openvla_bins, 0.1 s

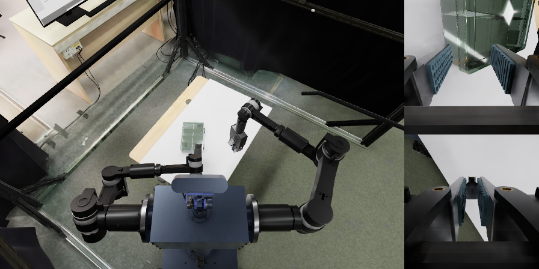R 186 84 1416, 0 49 87, -49 -76 43, 12. L -19 89 1466, 3 -28 96, 2 -96 -28, 45. Camera 1366, 0 -50 -87

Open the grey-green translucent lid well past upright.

128 128 128 128 128 128 16 128 127 128 128 128 128 139
